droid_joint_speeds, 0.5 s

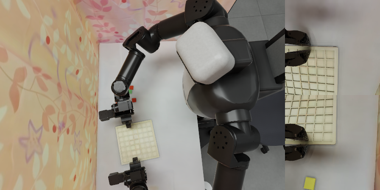R joints -51 -11 75 -72 -130 37 -64, 367 89 16, -2 23 -97, 11 -97 -23, 9. L joints -33 64 -52 -90 125 55 42, 343 303 17, 3 -21 -98, 11 -97 22, 9. Camera 296 221 1175, -2 -25 -97, -100 10 0

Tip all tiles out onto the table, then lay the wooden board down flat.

[-0.01, -0.01, 0.00, -0.02, -0.03, -0.01, -0.02, 0.76, 0.00, 0.01, 0.01, -0.02, 0.02, 0.00, 0.01, 0.75]
